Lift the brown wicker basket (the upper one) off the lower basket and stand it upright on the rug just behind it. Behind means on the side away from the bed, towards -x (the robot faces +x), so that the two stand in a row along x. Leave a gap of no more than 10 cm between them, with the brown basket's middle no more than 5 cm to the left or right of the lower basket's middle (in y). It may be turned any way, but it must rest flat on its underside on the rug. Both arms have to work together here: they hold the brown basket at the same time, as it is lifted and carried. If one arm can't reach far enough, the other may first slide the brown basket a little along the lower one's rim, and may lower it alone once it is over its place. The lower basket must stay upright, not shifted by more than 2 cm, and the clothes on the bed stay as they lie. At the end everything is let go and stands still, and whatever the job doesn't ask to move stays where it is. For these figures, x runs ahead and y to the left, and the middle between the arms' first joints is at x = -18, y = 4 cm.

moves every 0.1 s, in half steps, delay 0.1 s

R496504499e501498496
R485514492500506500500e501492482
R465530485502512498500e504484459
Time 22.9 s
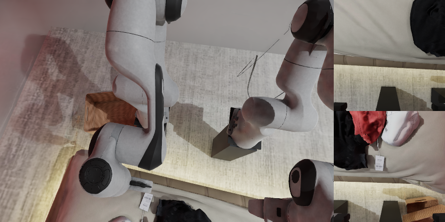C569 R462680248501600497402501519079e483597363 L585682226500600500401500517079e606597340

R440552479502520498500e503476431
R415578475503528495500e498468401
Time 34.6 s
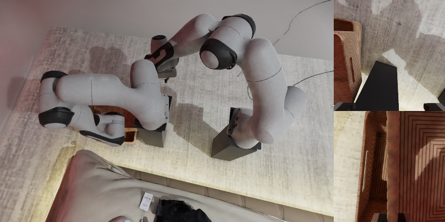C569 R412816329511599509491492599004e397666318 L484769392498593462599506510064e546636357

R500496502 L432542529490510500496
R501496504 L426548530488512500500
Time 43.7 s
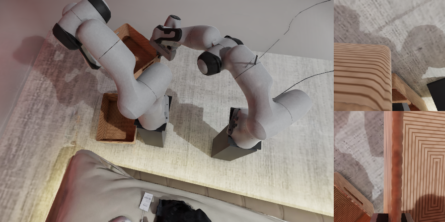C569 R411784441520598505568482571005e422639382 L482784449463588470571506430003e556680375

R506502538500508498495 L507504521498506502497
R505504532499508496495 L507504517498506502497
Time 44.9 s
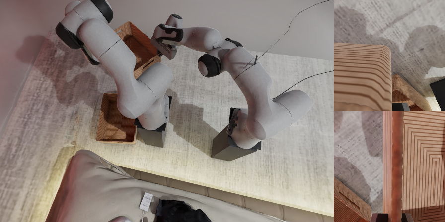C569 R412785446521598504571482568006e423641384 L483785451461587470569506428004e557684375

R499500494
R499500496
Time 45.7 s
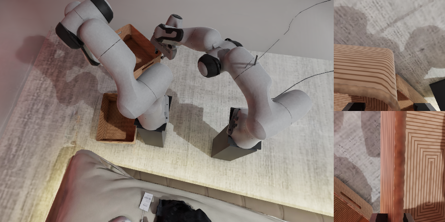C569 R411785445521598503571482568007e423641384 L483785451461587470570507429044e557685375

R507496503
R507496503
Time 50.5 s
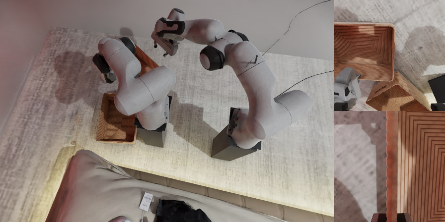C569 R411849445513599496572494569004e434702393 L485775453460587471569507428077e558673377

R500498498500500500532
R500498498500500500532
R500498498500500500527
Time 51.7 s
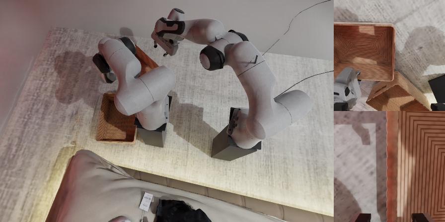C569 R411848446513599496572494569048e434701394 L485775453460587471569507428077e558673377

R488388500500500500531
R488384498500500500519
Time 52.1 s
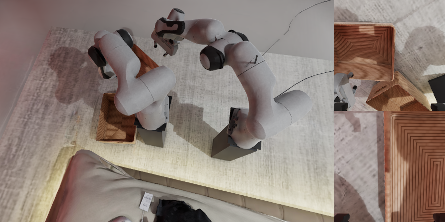C569 R408835449512599495573495568077e431689396 L485775453460587471569507428077e558673377

R505450481
R507474481
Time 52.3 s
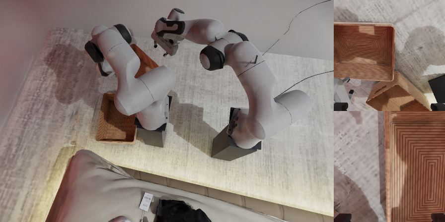C569 R408830448512599495573495568076e431684397 L485775453460587471569507428077e558673377

R507488483
R506492487
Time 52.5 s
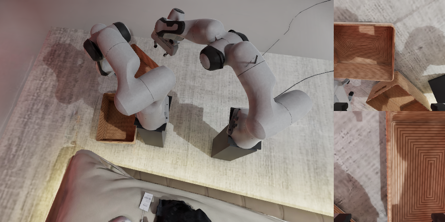C569 R409829447512599494573495568076e430682397 L485775453460587471569507428077e558673377

R503492491
R501492494
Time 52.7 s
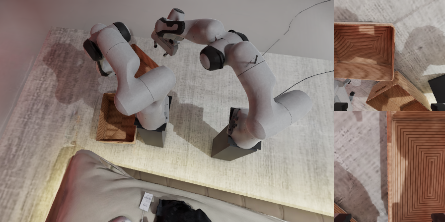C569 R409830447512599494573495568076e430682397 L485775453460587471569507428077e558673377

R500492498
R500492502
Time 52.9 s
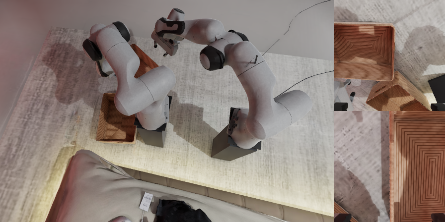C569 R409829446512599495572495569076e430681397 L485775453460587471569507428077e558673377

R503496506
R505498505
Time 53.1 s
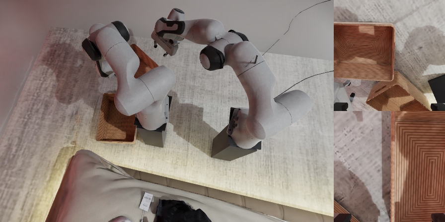C569 R409828446512599496572494569076e429680397 L485775453460587471569507428077e558673377

R503502504
R502504500
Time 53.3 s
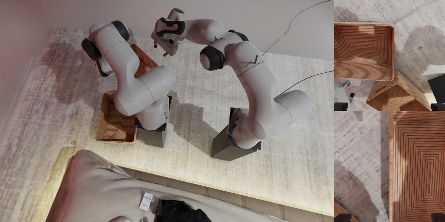C569 R409828446513599496572494569076e429680397 L485775453460587471569507428077e558673377

R500504500
R498504498
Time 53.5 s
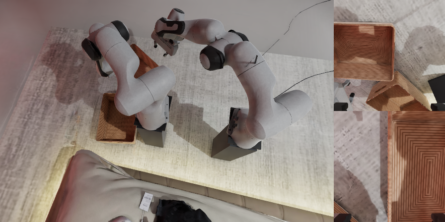C569 R409828446513599496572494569076e429680397 L485775453460587471569507428077e558673377

R498504500
R498504500
R498504500
R498504500
R498504500
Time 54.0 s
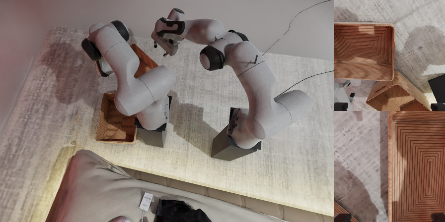C569 R409828446513599496572494569076e429680396 L485775453460587471569507428077e558673377

R498504500
R500504500
R500504502
R500504502
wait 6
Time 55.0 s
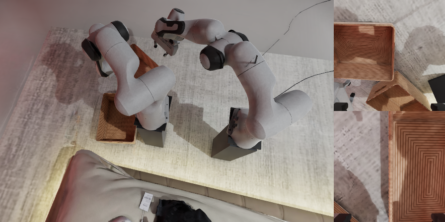C569 R409828446513599496572494569076e429681396 L485775453460587471569507428077e558673377

hold
hold
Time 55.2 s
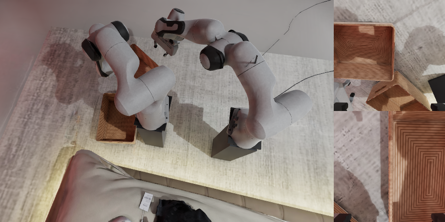C569 R409829446512599496572494569076e429681396 L485775453460587471569507428077e558673377

hold
hold
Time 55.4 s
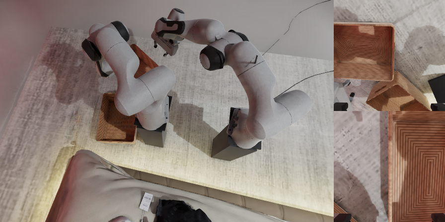C569 R409829446512599496572494569076e429681396 L485775453460587471569507428077e558673377

hold
hold
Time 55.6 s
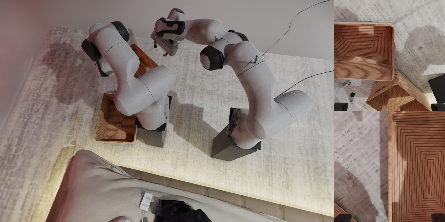C569 R409829446513599496572494569076e429681396 L485775453460587471569507428077e558673377

done
